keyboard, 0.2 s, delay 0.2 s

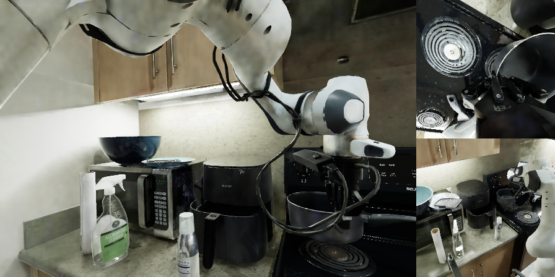R 323 218 493, 0 100 7, 4 -7 100, 7. Camera 391, 0 0 100, 100 3 0

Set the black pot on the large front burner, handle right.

> a8 r11 s42 q6 x6
